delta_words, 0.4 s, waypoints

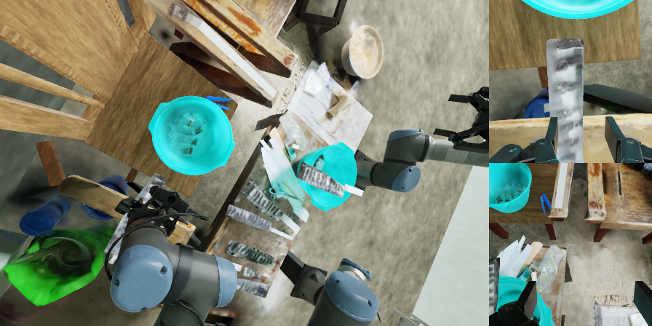R 652 284 46, -42 87 24, 47 -2 88, 88. L -24 593 -197, 1 100 0, 79 0 -62, 45. Camera 722, 40 91 -14, 92 -40 0

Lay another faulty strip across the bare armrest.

L right 4 up 9 near 5 tipaway 0 close 1
